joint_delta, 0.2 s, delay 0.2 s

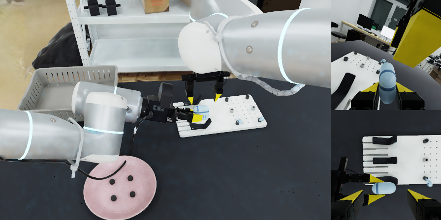R joints 49 -62 -30 79 -12 24 27, 705 -71 144, 0 0 -100, 14 -99 0, 67. L joints 6 -63 -7 94 -48 57 110, 694 -59 78, 3 -97 -25, -90 -14 42, 23. Camera 81 34 704, 72 1 -70, 0 -100 -1

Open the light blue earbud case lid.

R488490504505500522486493 L501500499501500501499477
